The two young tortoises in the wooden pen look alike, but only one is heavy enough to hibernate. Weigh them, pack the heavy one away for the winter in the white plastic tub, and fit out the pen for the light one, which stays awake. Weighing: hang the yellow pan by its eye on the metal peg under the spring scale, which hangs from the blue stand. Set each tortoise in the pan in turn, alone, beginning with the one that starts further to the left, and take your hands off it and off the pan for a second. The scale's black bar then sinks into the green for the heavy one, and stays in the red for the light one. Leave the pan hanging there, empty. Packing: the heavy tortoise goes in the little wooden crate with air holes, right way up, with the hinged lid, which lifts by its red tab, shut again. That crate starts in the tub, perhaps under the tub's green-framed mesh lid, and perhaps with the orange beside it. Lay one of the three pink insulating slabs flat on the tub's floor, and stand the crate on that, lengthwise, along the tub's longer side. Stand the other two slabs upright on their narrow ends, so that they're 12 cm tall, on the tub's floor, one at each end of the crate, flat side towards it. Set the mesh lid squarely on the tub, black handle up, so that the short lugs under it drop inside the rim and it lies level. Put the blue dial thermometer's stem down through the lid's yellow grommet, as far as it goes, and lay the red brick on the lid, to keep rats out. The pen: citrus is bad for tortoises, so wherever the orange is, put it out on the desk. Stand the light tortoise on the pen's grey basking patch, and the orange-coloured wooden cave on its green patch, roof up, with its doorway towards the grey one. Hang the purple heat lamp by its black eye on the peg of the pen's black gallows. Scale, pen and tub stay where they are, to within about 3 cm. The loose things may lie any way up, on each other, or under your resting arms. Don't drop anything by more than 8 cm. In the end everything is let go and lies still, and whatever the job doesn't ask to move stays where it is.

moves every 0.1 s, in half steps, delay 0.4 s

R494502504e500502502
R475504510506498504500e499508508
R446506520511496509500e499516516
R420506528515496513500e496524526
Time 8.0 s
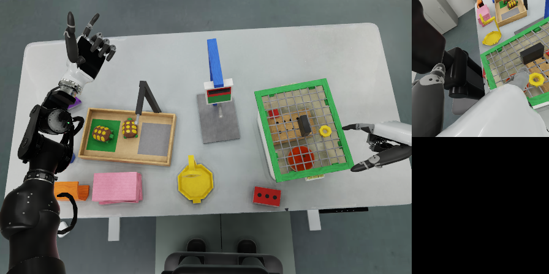C573 R577673287424560474506546589095e625619215 L432659367551440562514577562094e412655254

R393500534519494517500e493528536
R373494535518496521500e491532545
R355484531518498525500e486532553
R346478521514500527500e480532559
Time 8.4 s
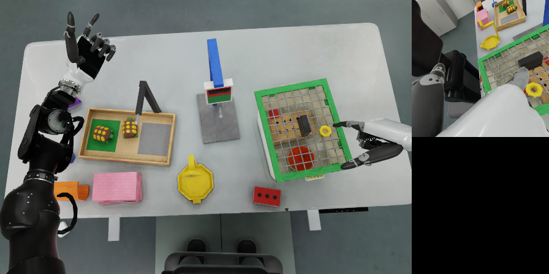C573 R568675290422558477503541591095e624622218 L432659367551440562514577562094e412655254

R343470510510500529500e475528562
R346468497504502528500e469524566
R357470483498504524500e465518566
R370478472491504519500e461510565
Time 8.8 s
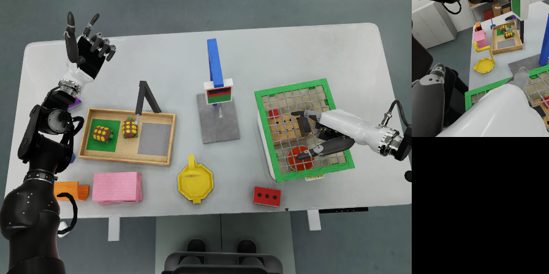C573 R541674296413546483498531595095e622627227 L432659367551440562514577562094e412655254

R388486464487504515500e459506561
R405492459485504509500e460502555
R425500456486504505500e462498547
R445504460488504503500e467496538
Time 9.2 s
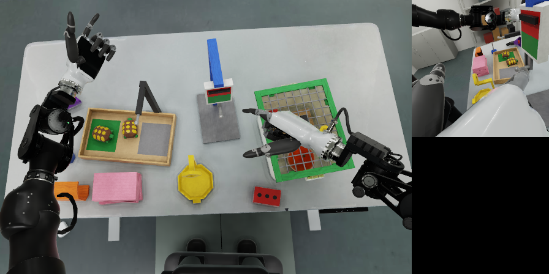C573 R514671294406531487498533594095e616631239 L432659367551440562514577562094e412655254

R462504467490502501500e476496528
R477502480494500500500e485496517
R489498491e493498508
R496498498
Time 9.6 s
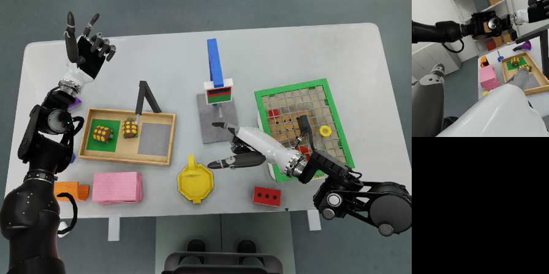C573 R500672287404526489501544590095e609631248 L432659367551440562514577562094e412655254

hold
hold
hold
R500512502
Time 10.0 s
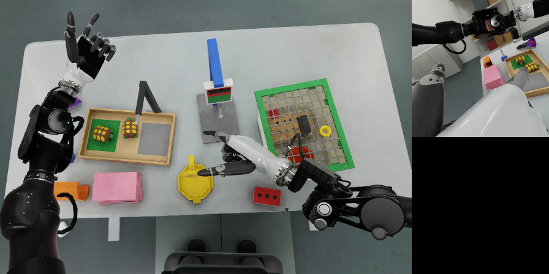C573 R497673284404526488501546589095e606631251 L432659367551440562514577562094e412655254

R500524502
R500532498
R500528498
R500528498
R500530500
R500532498e498530494
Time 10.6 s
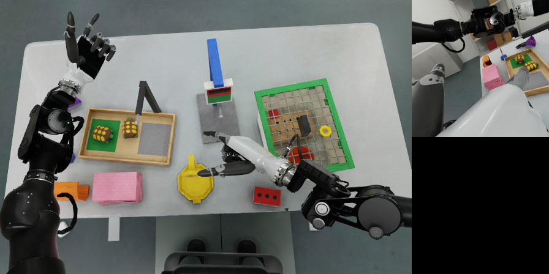C573 R497676284404526488501546589095e606633251 L432659367551440562514577562094e412655254

R500530498e499530492
R502532496
R500526496
R500524496
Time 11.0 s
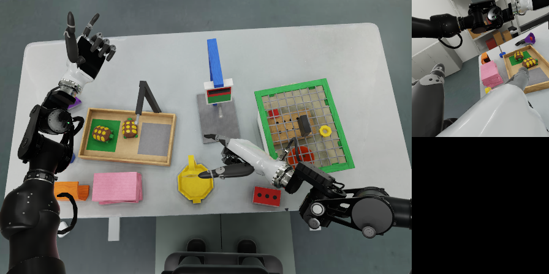C573 R496681285404526488501545589095e605636251 L432659367551440562514577562094e412655254

R500520498
R500518500
R500516498e501520492
R500514498e501520490
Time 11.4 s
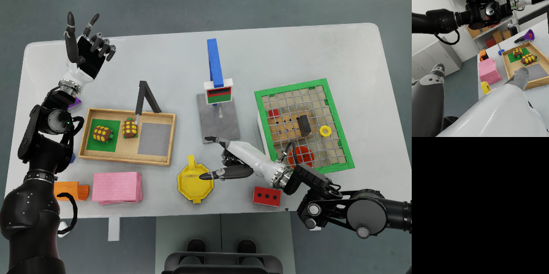C573 R497686284404526488501546589095e605640250 L432659367551440562514577562094e412655254

R500518496
R500516498
R500512498
R500512498
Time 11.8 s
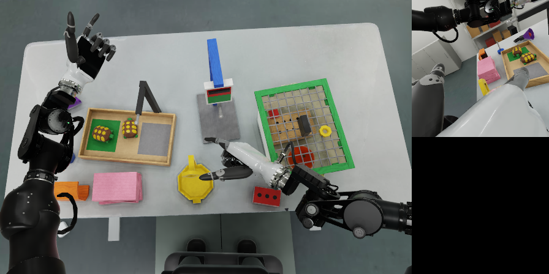C573 R497689284404525488501545589095e604643250 L432659367551440562514577562094e412655254

R500512498
R500512498
R500512498
R500512498e501516490
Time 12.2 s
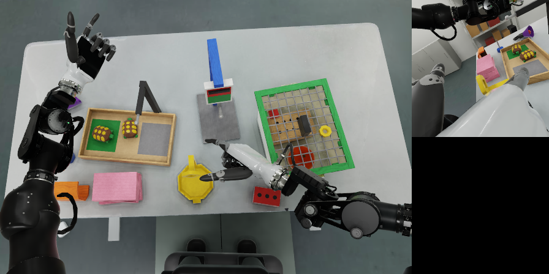C573 R497691284404526488501546589095e604644249 L432659367551440562514577562094e412655254

R500512498e501518488
R502516494
R500514496
R500510498
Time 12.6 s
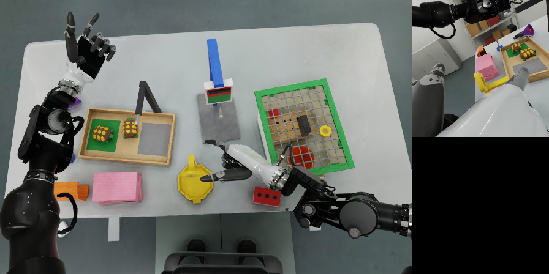C573 R496692285404525488501545589095e604646249 L432659367551440562514577562094e412655254

R500506498
R500504498
hold
hold
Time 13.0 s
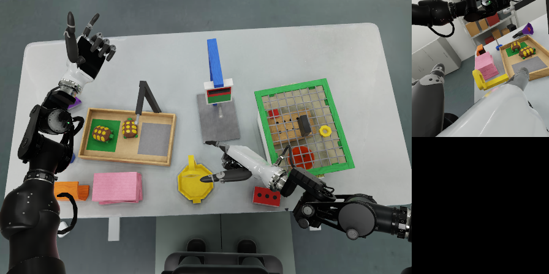C573 R497695284404526488501546589095e604648248 L432659367551440562514577562094e412655254

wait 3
R500500500500500500460
R500500500500500500460
R500500500500500500461
R500500500500500500482
R500500500500500500492
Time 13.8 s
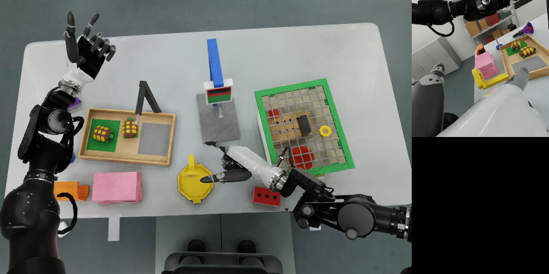C573 R497695284404526488501546589074e603648247 L432659367551440562514577562094e412655254

hold
hold
hold
hold
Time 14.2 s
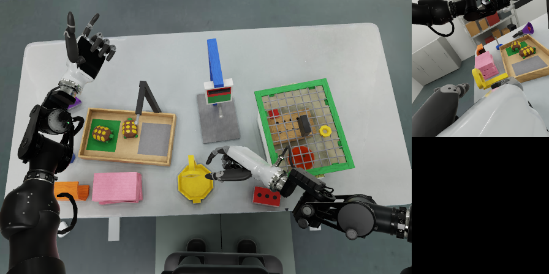C573 R497695284404526488501546589033e603648247 L432659367551440562514577562094e412655254

R494502500
R488504497
R486506497
R488506499
R490504501
R490504501
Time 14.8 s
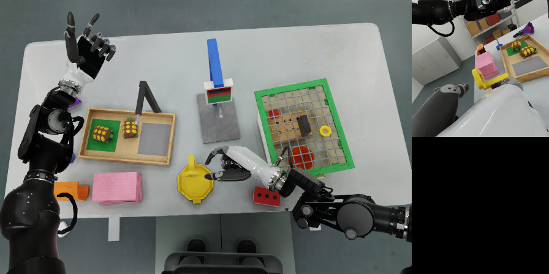C573 R495695284404526488501546589033e603649248 L432659367551440562514577562094e412655254

R490504499
R492504499
R492502499e496514494
R492502501e496516494
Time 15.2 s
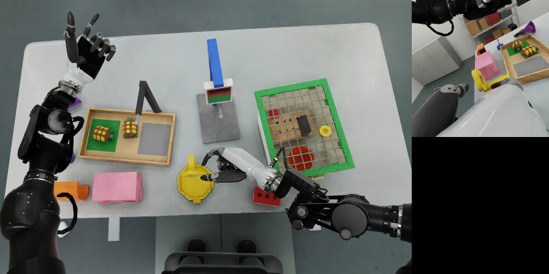C573 R493696283404526488501546589033e601650249 L432659367551440562514577562094e412655254

R492506497
R490504499
R490502499
R490502501
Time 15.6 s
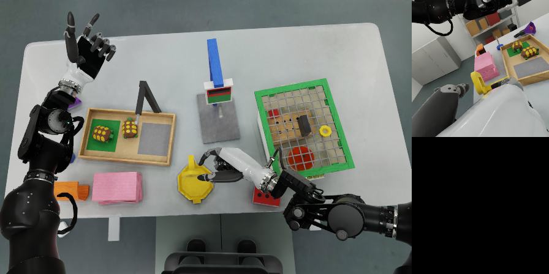C573 R491697283404526488501546589033e600652249 L432659367551440562514577562094e412655254

R492502501
R494502502
R498500502500500500467
R500500502500500500467e500508494
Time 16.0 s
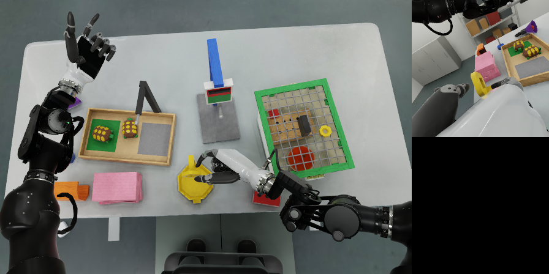C573 R490697283404526488501546589033e598653249 L432659367551440562514577562094e412655254

R500500502500500500494e502508494
R502502500498500500494
R500500500498500500495
hold
